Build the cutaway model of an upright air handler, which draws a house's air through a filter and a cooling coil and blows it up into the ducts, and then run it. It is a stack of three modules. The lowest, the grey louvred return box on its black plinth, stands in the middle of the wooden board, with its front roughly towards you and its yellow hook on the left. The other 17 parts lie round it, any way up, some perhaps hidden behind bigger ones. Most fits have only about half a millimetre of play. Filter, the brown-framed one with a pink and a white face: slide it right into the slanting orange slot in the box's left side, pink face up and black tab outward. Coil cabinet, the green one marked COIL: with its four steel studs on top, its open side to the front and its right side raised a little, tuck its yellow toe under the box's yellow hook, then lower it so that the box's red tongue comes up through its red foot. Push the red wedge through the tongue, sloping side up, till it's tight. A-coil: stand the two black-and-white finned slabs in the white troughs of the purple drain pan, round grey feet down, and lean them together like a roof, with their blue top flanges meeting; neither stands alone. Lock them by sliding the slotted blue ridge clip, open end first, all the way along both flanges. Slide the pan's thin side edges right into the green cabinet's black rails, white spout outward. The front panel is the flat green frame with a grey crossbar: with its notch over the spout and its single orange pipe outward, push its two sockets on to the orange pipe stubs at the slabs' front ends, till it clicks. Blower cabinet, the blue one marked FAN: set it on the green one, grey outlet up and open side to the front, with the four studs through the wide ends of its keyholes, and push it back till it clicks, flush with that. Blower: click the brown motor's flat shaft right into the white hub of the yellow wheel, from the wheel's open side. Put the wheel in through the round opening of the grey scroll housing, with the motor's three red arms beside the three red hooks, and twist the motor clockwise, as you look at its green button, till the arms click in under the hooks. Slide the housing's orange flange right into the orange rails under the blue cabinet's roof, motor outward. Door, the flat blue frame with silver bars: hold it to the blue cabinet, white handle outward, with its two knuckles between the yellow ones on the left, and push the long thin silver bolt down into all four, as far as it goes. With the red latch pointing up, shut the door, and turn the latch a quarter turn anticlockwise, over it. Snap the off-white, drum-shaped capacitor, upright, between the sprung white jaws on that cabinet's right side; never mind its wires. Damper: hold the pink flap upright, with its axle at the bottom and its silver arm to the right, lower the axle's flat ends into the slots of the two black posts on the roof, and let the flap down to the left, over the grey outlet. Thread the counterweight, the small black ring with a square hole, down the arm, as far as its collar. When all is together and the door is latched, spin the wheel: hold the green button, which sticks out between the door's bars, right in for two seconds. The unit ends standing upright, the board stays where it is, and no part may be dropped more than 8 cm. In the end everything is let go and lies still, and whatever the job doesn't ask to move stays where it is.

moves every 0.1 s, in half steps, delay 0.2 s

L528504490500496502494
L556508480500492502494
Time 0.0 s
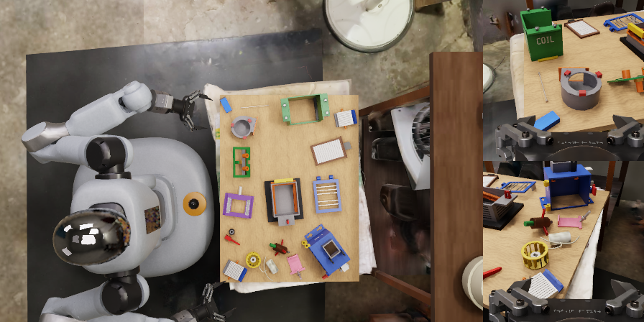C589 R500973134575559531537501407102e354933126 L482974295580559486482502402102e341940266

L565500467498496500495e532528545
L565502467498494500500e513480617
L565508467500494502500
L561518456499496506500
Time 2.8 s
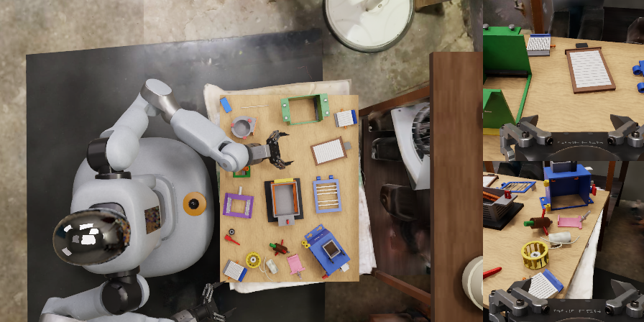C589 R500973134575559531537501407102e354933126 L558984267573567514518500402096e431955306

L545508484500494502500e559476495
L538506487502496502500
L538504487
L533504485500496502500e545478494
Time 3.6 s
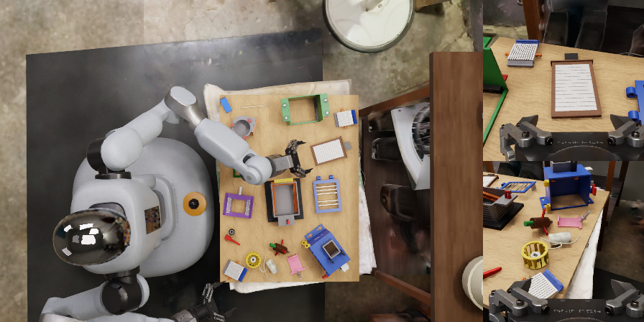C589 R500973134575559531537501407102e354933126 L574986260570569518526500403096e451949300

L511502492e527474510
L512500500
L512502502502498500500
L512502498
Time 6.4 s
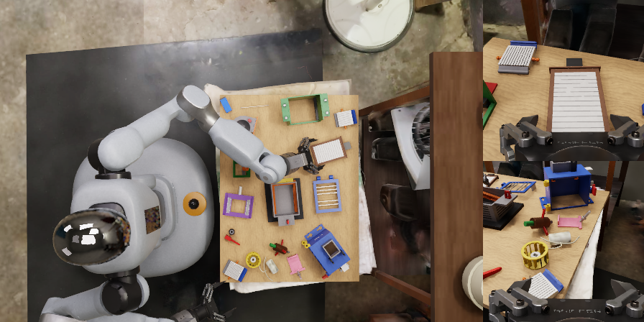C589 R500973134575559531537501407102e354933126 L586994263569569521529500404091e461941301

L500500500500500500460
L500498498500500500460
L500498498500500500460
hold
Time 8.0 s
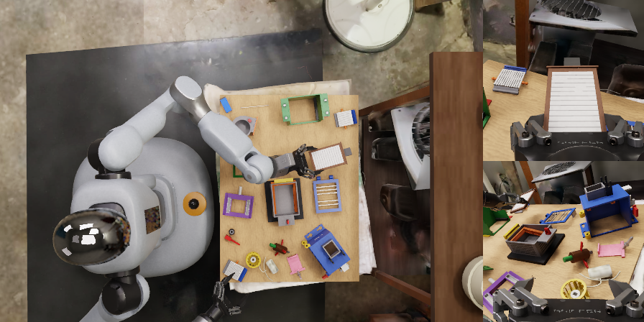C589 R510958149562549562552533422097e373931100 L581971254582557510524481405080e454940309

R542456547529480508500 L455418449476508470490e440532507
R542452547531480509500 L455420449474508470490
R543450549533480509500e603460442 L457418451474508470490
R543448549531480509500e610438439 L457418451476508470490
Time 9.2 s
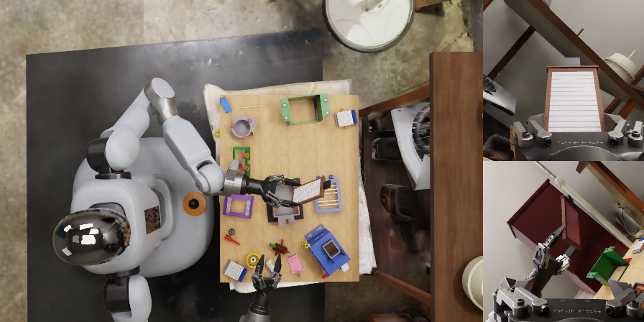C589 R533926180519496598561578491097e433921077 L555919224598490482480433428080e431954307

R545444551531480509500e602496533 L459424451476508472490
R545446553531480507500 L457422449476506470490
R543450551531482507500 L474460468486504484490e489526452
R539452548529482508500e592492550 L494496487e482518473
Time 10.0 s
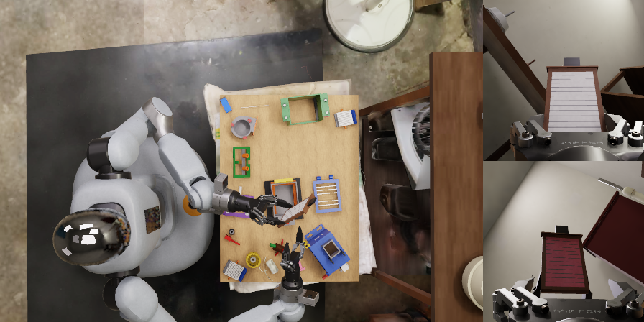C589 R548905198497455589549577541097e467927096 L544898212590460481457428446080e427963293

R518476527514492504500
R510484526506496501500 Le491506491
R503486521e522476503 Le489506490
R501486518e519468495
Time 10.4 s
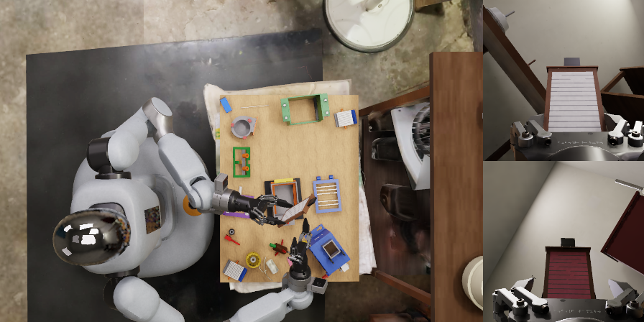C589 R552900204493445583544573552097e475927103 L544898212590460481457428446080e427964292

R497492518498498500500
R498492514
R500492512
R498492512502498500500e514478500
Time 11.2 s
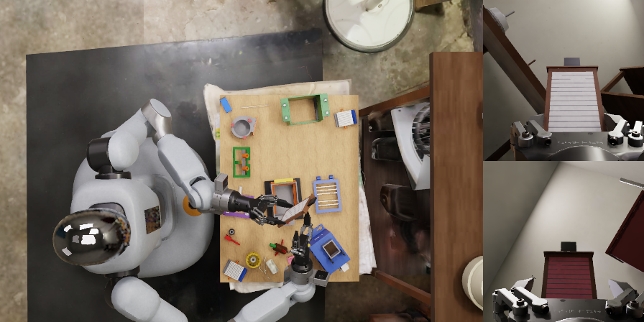C589 R552896209492444582543572554097e480921103 L544898212590460481457428446080e426964291

Re504490499
Re504490499
hold
hold
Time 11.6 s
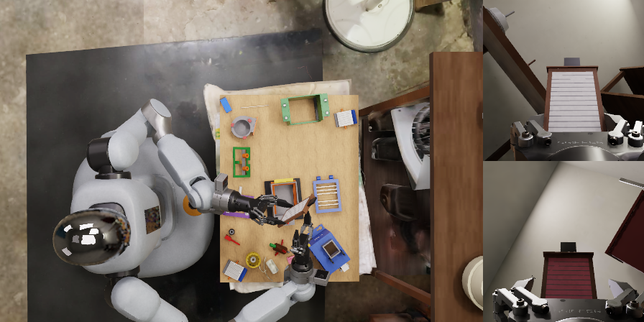C589 R552895210492444582543573554097e481920103 L544898212590460481457428446080e426964291

hold
R497484520
R496470542
R491464549
R491464545
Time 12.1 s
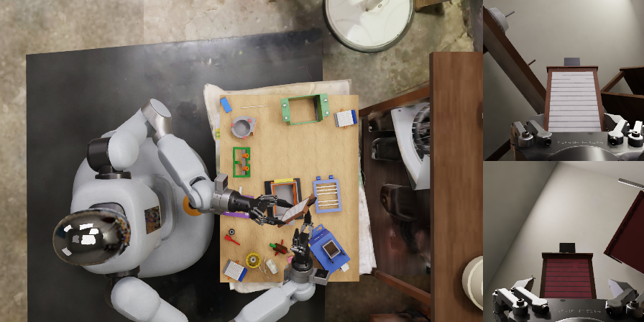C589 R552894212493444583543573553097e481919103 L544898212590460481457428446080e426964291

R497480524502498500460e513486506
R497490508502498500460e508486501
R499502504500500500460
R500504502500500500460
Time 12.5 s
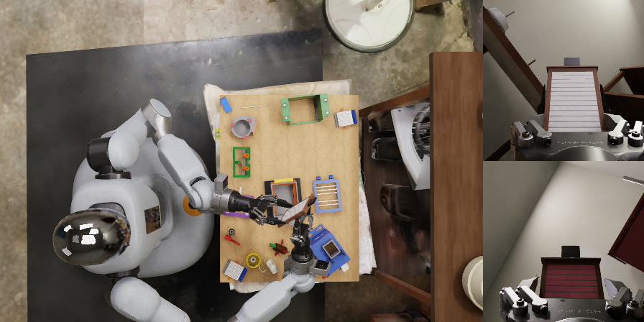C589 R551889219492443582543572554083e484918105 L544898212590460481457428446080e426964291

R500504502500500500460
R500502502498500500460
hold
hold
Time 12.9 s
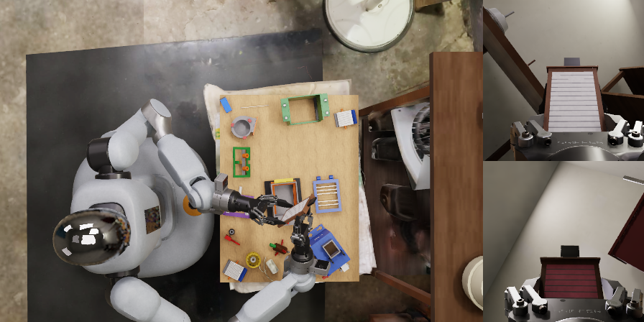C589 R551889219492443582543572554079e484917105 L544898212590460481457428446080e426964291

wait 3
L500500500500500500514
L500500500500500500513
L500500500500500500511
hold
hold
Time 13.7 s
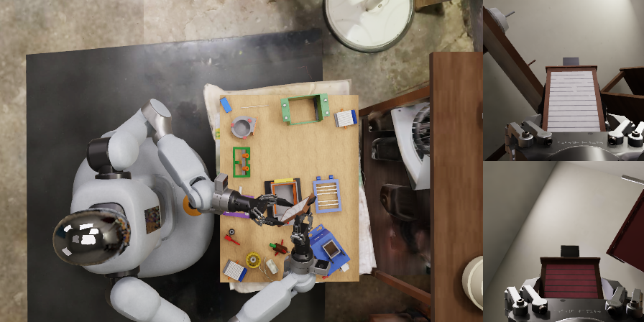C589 R551889219492444583543573554079e484917105 L544898212590460482457428446090e425964291

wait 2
L477510505
L454520509
L459542516506508513500
Re507482497 L474556525512514526500e446472567
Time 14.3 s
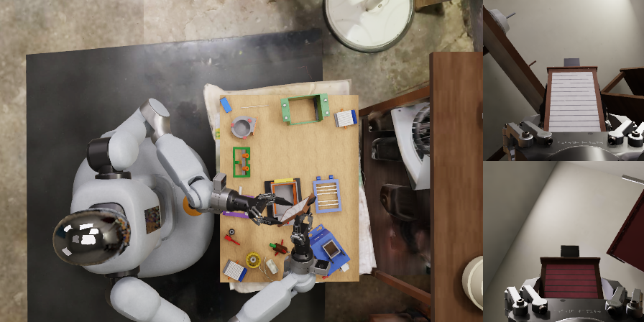C589 R551889219492444582543573554079e484916105 L542899213590460482457428446091e423964293

R498516516492500487490e518472505 L480550538516514529500e451462574
R493536535479500475490 L480548538514514528500
R498544542476502470490 L482548538514516528500
R496548540478502469490 L483550536516516529500
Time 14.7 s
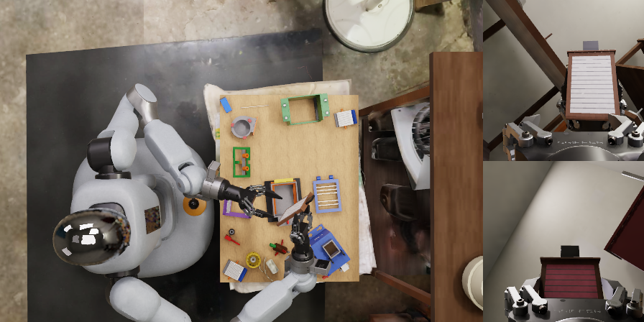C589 R550891221488448585547572551079e486914106 L537912217593480470466425443091e413958306

R498554540478500471490 L484546538516514527500
R498560542476500470490 L485548536516514527500e476444555
R500534524486500482490 L492526525510508514500e484470528
R499532522488500484490 L494524525510506514500
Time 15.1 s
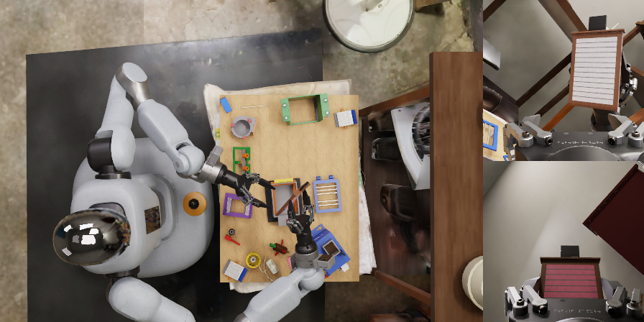C589 R549903229479467592563567538079e490910110 L533924223590505457476425439091e408946321

R497554532481502475490 L486544524513512524500
R498542528486500482490 L494526525510508514500
R498540526486500484490 L496526526510508514500
R497558532481500477490 L490544525513512524500
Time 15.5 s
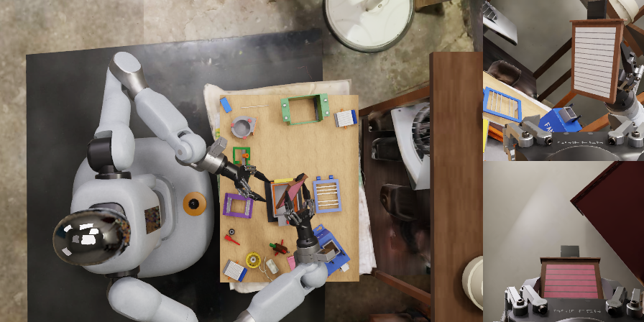C589 R548911235476481595573561531079e493908112 L531932228585521452482426435091e406938328

R496544528487500480490 L498530528512508516500
R498544528487500480490 L498528528510508514500
R497558532481500477490 L490544527511512522500e506476515
R496544528486500482490 L498532528510508518500e507486509
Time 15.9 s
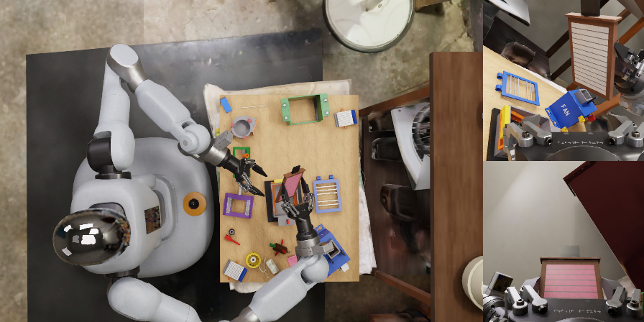C589 R547921240474494596581553525079e495907115 L529940232577536448486429431091e406931332

R494544527486500482490e504506511 L500530528510508518500
R495558532481500477490e504508513 L492542529513512522500
R493540531488500482490 L498532528512508516500
R494540529488500482490 L496534526510508516500
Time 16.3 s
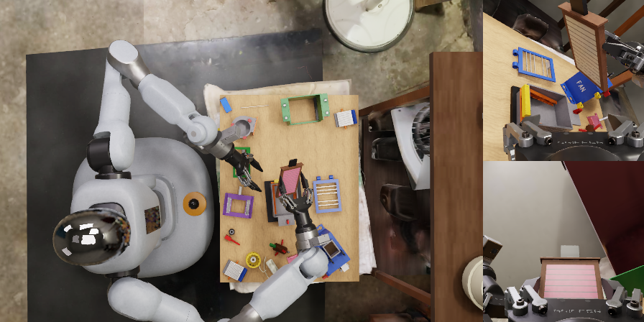C589 R547933245475511596588543518079e496907117 L526949236566551445491432427091e408927335

R493558531483500477490 L490544525511510522500e530470515
R490548529485498480490 L496538526511508520500e530466515
R490546529486498482490 L496536526512510518500
R496558530485500478490 L492542525511510520500
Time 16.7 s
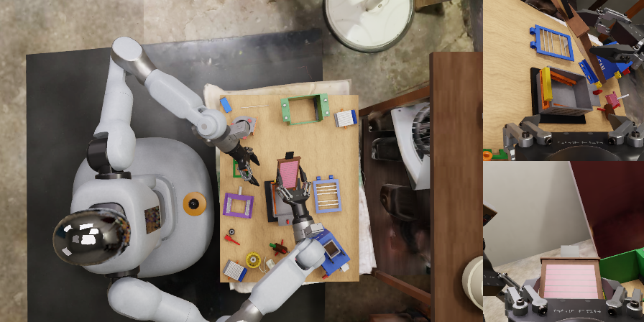C589 R546943250478524594594532514079e497907119 L524957241553564445495437423091e413923337

R491556531485498480490 L497538524510508518500
R489554531485498482490e503516519 L500518512505504509500e523470509
R493558531485500480490e503520521 L503504505e512460514
R491556533488500482490
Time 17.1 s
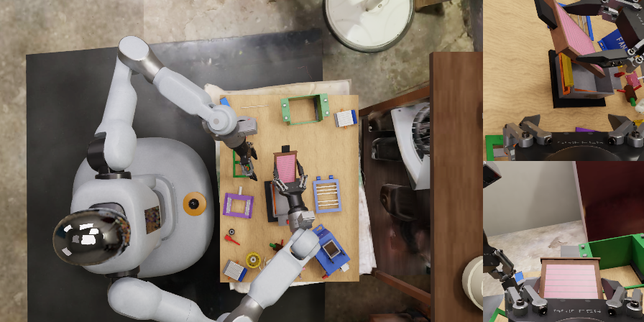C589 R546955255482538591598519511079e498906122 L523964245541573446497442419091e418921337

R488558527488498484490
R491556521490498486490
R491550517492498489490 Le505474509
R494540513491500491490 Le506468511
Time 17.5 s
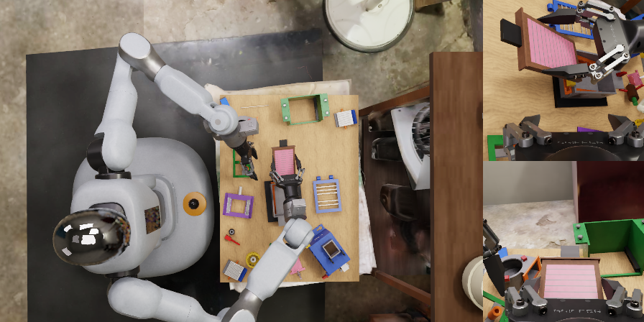C589 R545966260488549587599507510079e499909125 L523965245541574447497442418091e419916339

R494532511493500493490
R495520509497498495490e497516508
R496516501e496518501
R501512496 Le505480505
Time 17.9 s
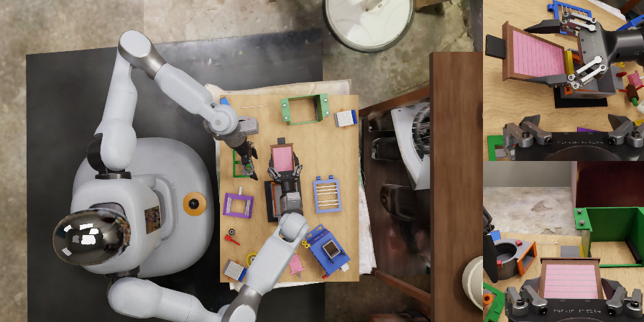C589 R544974262491554584600501510079e499910128 L523965245541574447497442418091e420912340

R503512494 Le505476507
R505510493
R503510490
R503512490
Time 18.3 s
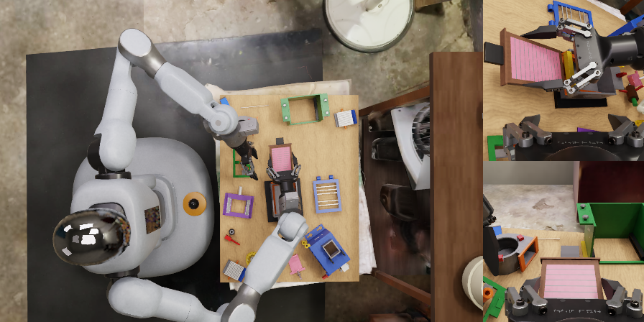C589 R544976262491554584599501510079e499912128 L523965245541574447498442418091e420910341

R503514490
R503512492498502498490 Le505482505
R503508496 Le505482505
R498502500
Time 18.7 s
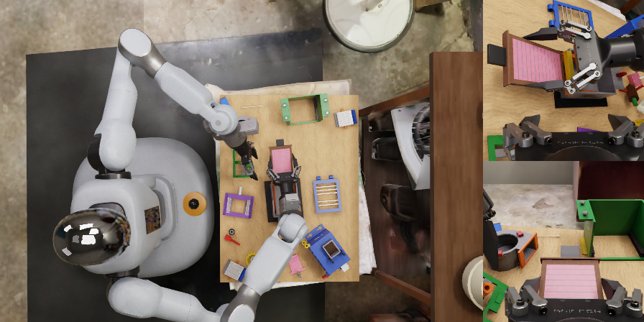C589 R544978261491554584599500510079e498913127 L523965245541574446498442418091e421909341

hold
hold
R502504498
R502504498
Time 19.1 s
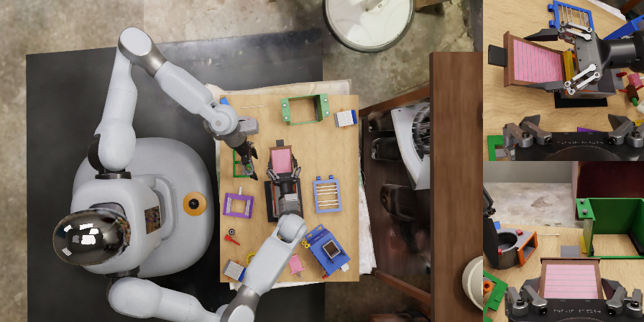C589 R544978260492554584600500510079e498913127 L523965245541574447498442418091e421907342

hold
R503504496
R503504494
R504504488
R502504484
R502506484
R500504488
R500504488
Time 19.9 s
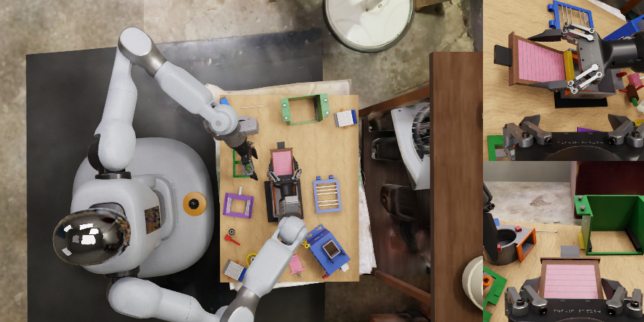C589 R545979258492554584600499509079e498913126 L523965245541574447498442418091e421907342

R502504486
R502502488
R503504490
R503504492
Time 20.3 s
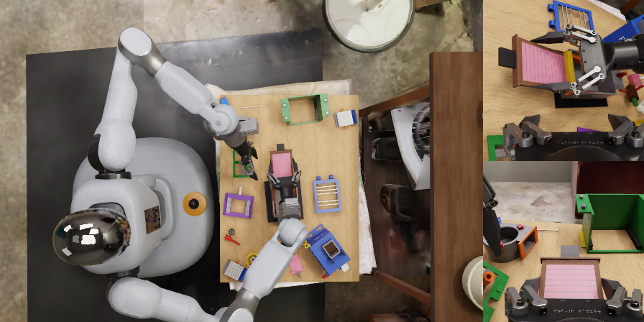C589 R544979257492554584600499510079e497913124 L523965245541574447498442418091e421907342

R503504494
R503502496
R503502496
R503502496
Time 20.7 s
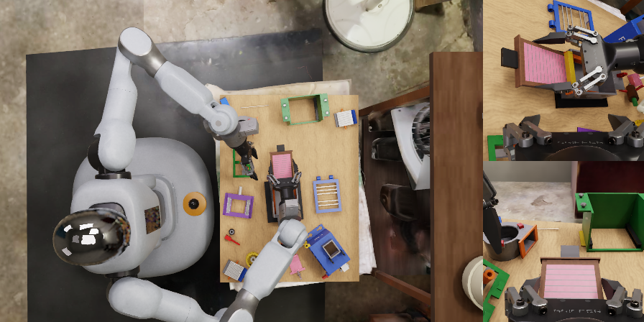C589 R545979256492554584600500510079e497913124 L523965245541574447498442418091e421907342

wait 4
R502504484
R504508474
R504508470
R502504484
R502504486
R502502486
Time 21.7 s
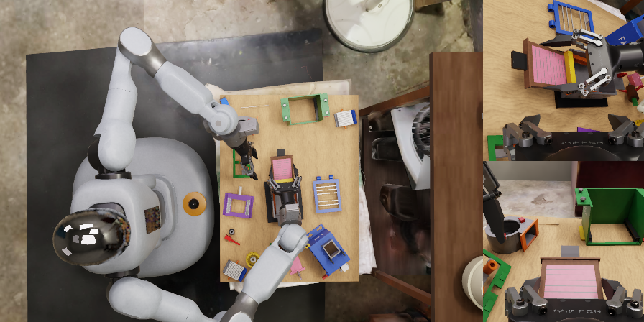C589 R545980251492554584600500510080e496912121 L523965245541574447498442418091e421907342

R502504484
R502502488
R502502488
R502502488
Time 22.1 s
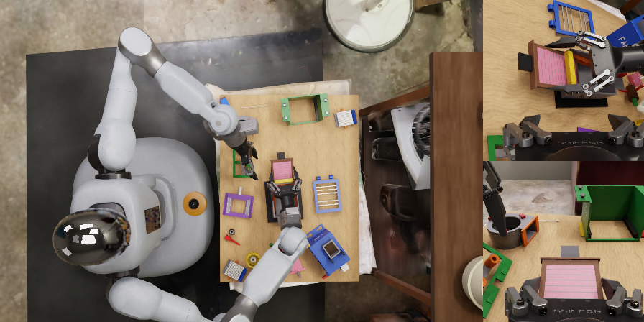C589 R545981249492554583600500510080e495912120 L523965245541574447498442418091e421907342

R501502490
R501502494
hold
hold
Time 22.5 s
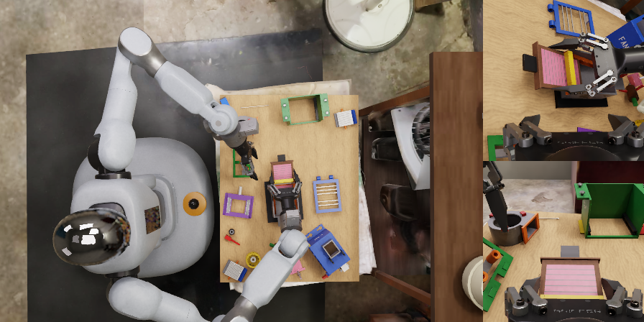C589 R546981247492554584600500510080e495912119 L523965245541574447498442418091e421907342

hold
R500500500500500502514 L516514513486496502460
R500500500500500502514 L533528523471490502460
R501480490500500500512 L542544545469486504460
R501456482 L542542543469486504460
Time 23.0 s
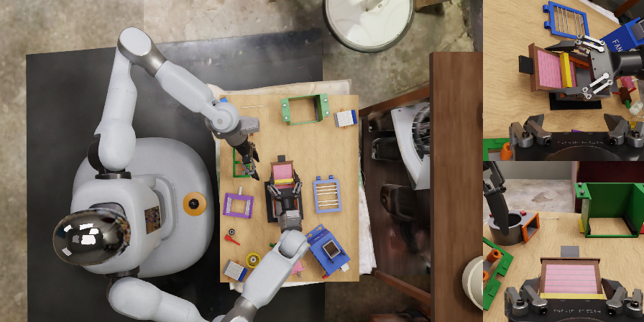C589 R546981246492555583600500510084e495912118 L525965245542569441498436423072e420908342

R516436476 L539540540473488502460
R529428480 L534538533475490502462
R528438486 L525530524479492503477e508506497
R542458478 L525530524481492503493e513506496
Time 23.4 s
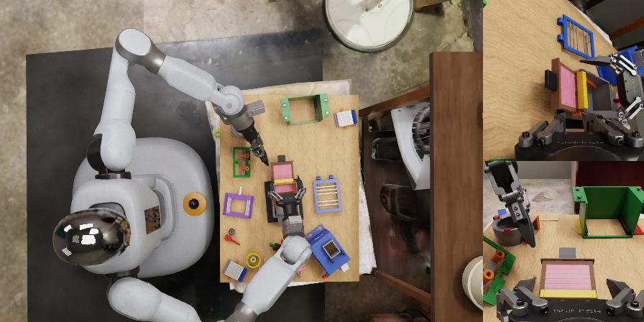C589 R548975241492555583600500510092e494909115 L533972252546555431504421439015e418910341

R553474467e505500509 L529530522477490503500
R555480470e504504513 L525530520479492503500
R545506480 L512526504492496503500
R539536481 L505516491
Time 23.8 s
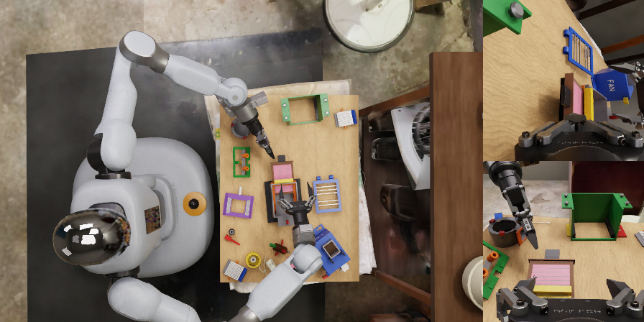C589 R556968235492555583600500510092e495906115 L539976256550544426508412454000e420913340

R533540483 L500506484
R515522492 L499506480e512492500
R501504504 L499506478e516492500
R495498509 L499508464
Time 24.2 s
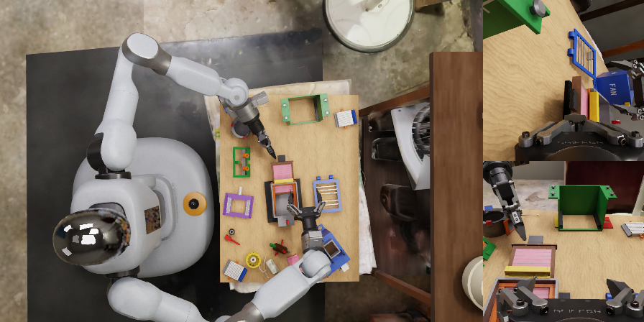C589 R564973230493555583600500509092e496908119 L540979255551543425510411456000e421915339

R495498509 L503510452
R495498507 L500510441
R497498506 L500510443
R497498504 L499506464
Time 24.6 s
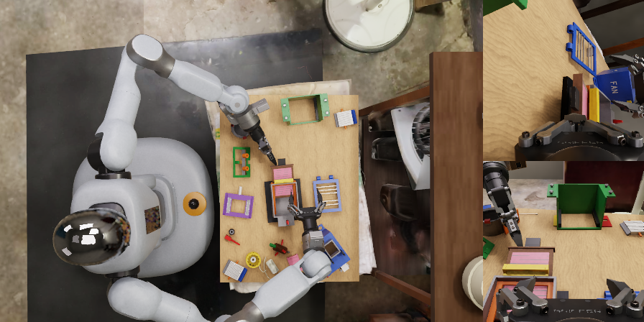C589 R564974230492555583600500509092e496909119 L541981249551543426510411455000e424916338

L499506467
L501508468
L498506461
L497506477
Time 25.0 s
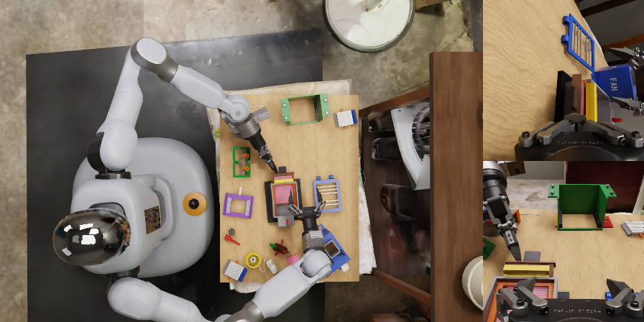C589 R564974230492555583600500510092e496909119 L542982242551543426510411455000e427919336

L499506482e512496498
L499506482e512496498
L499502480
L499502482
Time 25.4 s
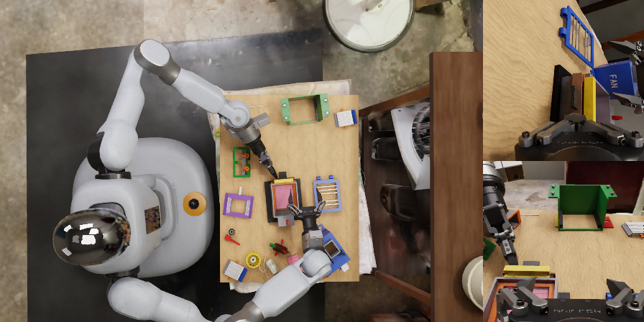C589 R564973231492555583600500510092e496909119 L542983237551543426510411455000e429920335

L500502486
L499502492
L497500493
L496500497
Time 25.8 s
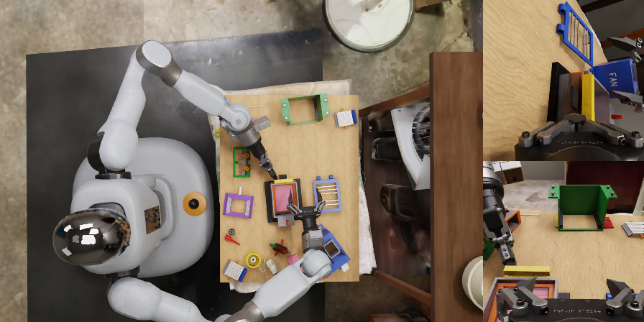C589 R564973231492555583600500510092e496909119 L542983235551543425510411455000e430920335

L497498504
L497498508
L497498506
hold
hold
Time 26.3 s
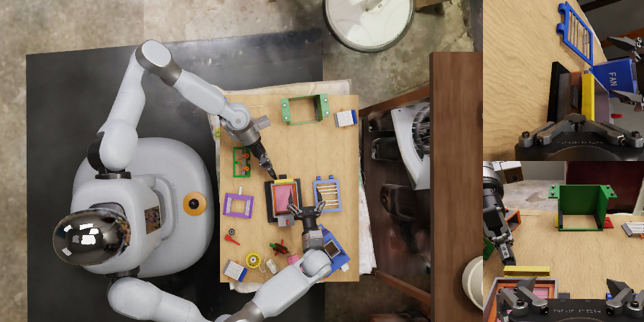C589 R564973231492555583600500510092e496909119 L542983236551543425510411455000e430920335

hold
R500492472 L494490525
R500484441 L490482551
R506480428 L493478562
R508476430 L500466553504498499520
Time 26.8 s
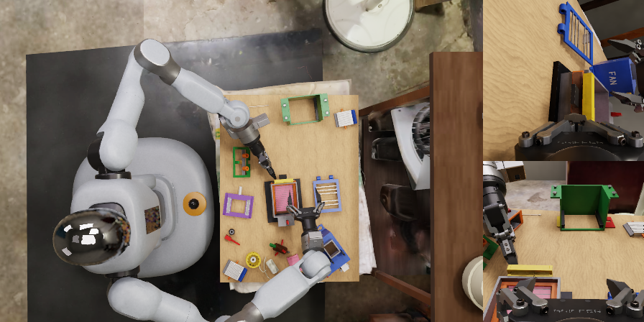C589 R563973228491555583599500510092e496908118 L541982239550543425510411456000e428918336

R504474432 L507454546510498497520
R505476426 L512442542515498494516
R506482446e482502473 L508456527511498496505
R506480448e481504475 L508464527513498496500
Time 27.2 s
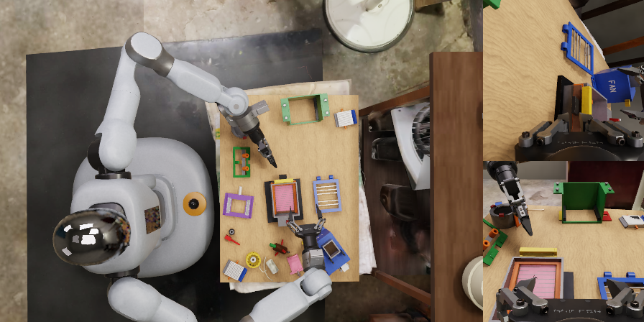C589 R563970213491555583600501510092e492906110 L541976250552547428510413451017e424912340

R503480440 L509466536519498497500
R505482422 L516456545523498495500
R506486442 L512466528515498494500
R508480445 L512472528515498494500
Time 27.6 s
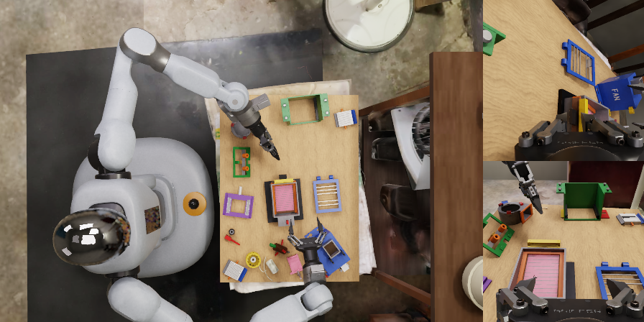C589 R563966202491554583599500510092e488905105 L542969258554554435509420441019e421906342

R505478438 L512480540521498497500
R509476423 L518470545523498495500
R508482443 L512478530515498494500
R508482445 L510484528515498494500
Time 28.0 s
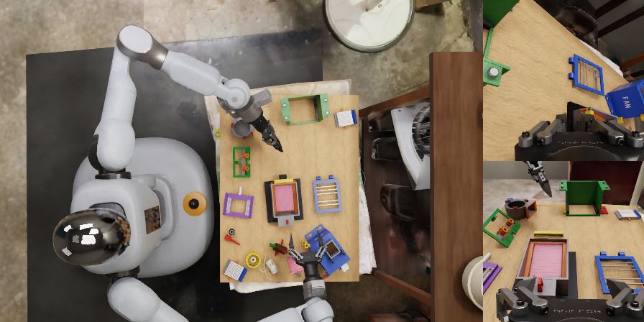C589 R563963190491555583599501511092e486903100 L545964265556561444508428431019e420903343

R503478436 L512490540521496497500
R507476422 L516484545521496495500
R508482443 L512486530515498496500
R508490475 L514488540521498495500
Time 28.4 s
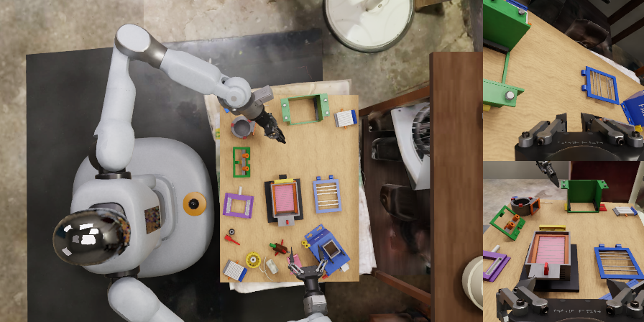C589 R563960178491554583599501511092e483901097 L547961273559566453508438422019e420901343

R505494495 L520486559531496494500e504484503
R503494496 L514486540521498495500e504484503
R502494498 L514488542521498495500
R502494498e502484498 L516492559529496494500
